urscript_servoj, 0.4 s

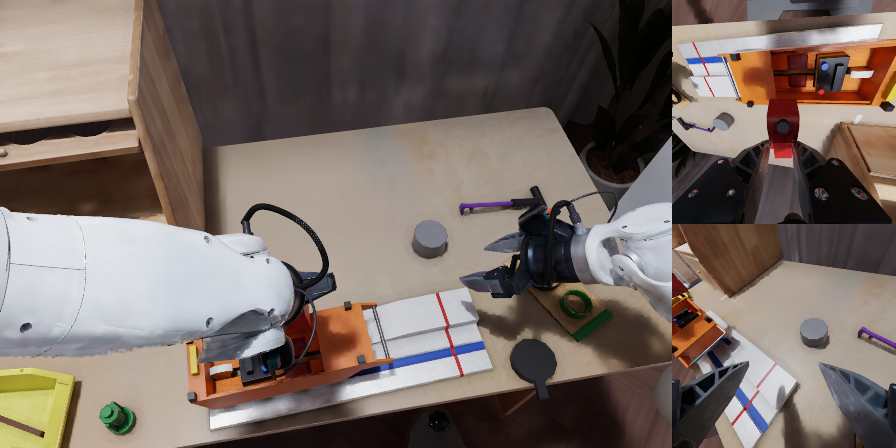R joints -47 -8 24 -94 67 23 38, 428 -294 120, 39 61 -69, 67 -70 -24, 85. L joints -49 -79 52 -123 -10 10 -28, 389 14 203, 43 -15 -89, 0 99 -17, 22. Camera 88 -12 817, 54 -8 -84, -14 -99 0
servoj([-0.8164, -0.1334, 0.4271, -1.6343, 1.1767, 0.3961, 0.6651]) # right
rq_move(3) # right
servoj([-0.8587, -1.3857, 0.9163, -2.1537, -0.1691, 0.1739, -0.4875]) # left
rq_move(190) # left

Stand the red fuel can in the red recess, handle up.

servoj([-0.8813, -0.1710, 0.5622, -1.5600, 1.0423, 0.5945, 0.6466]) # right
rq_move(0) # right
servoj([-0.8276, -1.4877, 0.8788, -2.1989, -0.2169, 0.3271, -0.5421]) # left
rq_move(255) # left
